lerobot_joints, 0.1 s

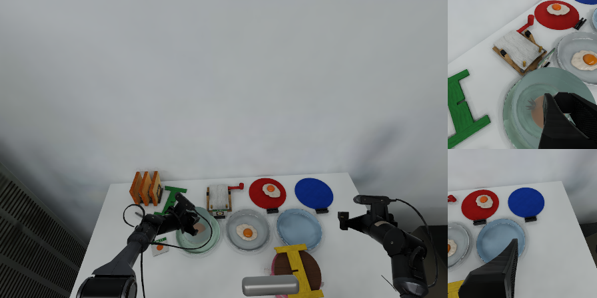R joints -26 52 -48 19 46 -27, 260 -365 264, 71 -9 -70, -12 -99 1, 97. L joints -3 88 -46 -68 33 96, 356 169 140, 50 -51 -70, -73 -69 -2, 22. Camera -101 59 959, 70 -2 -71, -5 -100 -2
{"right_j1.pos": -25.9, "right_j2.pos": 51.8, "right_j3.pos": -47.9, "right_j4.pos": 18.9, "right_j5.pos": 46.4, "right_j6.pos": -26.7, "right_grip.pos": 98, "left_j1.pos": -3.0, "left_j2.pos": 87.6, "left_j3.pos": -45.8, "left_j4.pos": -67.6, "left_j5.pos": 32.6, "left_j6.pos": 96.5, "left_grip.pos": 22}

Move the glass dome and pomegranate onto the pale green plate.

{"right_j1.pos": -25.9, "right_j2.pos": 51.8, "right_j3.pos": -47.9, "right_j4.pos": 18.9, "right_j5.pos": 46.4, "right_j6.pos": -26.7, "right_grip.pos": 99, "left_j1.pos": -2.9, "left_j2.pos": 89.8, "left_j3.pos": -45.0, "left_j4.pos": -70.4, "left_j5.pos": 32.9, "left_j6.pos": 99.8, "left_grip.pos": 0}
